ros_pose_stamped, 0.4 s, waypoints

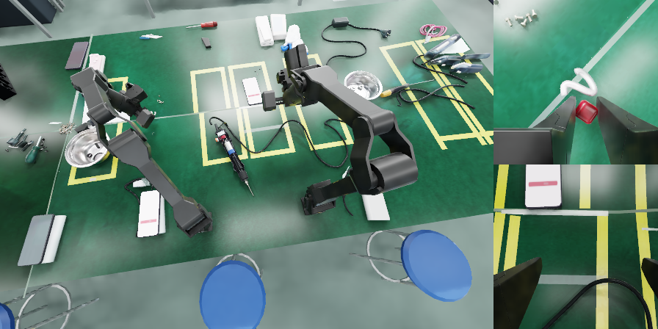R 375 -158 134, 50 1 -87, 2 -100 0, 86. L 468 396 48, 22 -26 -94, -76 -65 0, 14. Camera -39 39 659, 34 -4 -94, -15 -99 -1
right_pose: {position: {x: 0.3751, y: -0.1583, z: 0.1338}, orientation: {x: -0.966, y: -0.009, z: -0.257, w: 0.003}}
right_gripper: {position: 0.0857}
left_pose: {position: {x: 0.4681, y: 0.3955, z: 0.0476}, orientation: {x: 0.895, y: -0.410, z: 0.158, w: 0.075}}
left_gripper: {position: 0.0143}

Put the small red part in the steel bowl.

right_pose: {position: {x: 0.3751, y: -0.1584, z: 0.1335}, orientation: {x: -0.966, y: -0.010, z: -0.257, w: 0.002}}
right_gripper: {position: 0.0860}
left_pose: {position: {x: 0.4598, y: 0.3956, z: 0.0653}, orientation: {x: 0.894, y: -0.413, z: 0.158, w: 0.076}}
left_gripper: {position: 0.0000}
